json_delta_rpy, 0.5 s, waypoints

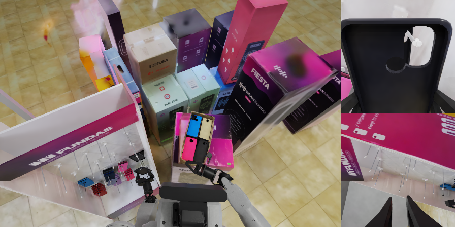R 364 -19 279, 35 93 9, 26 0 -96, 17. L 386 272 -54, 92 40 -5, 40 -88 26, 73. Camera 71 54 1348, 49 3 -87, 6 -100 0

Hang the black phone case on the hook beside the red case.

{"right": {"position": {"x": 0.1, "y": -0.1, "z": -0.1}, "rotation": {"roll": 0.0, "pitch": 0.0, "yaw": -0.1}}, "left": {"position": {"x": 44.4, "y": 14.1, "z": -1.2}, "rotation": {"roll": -0.3, "pitch": -0.5, "yaw": 0.1}, "grip": 0.76}}
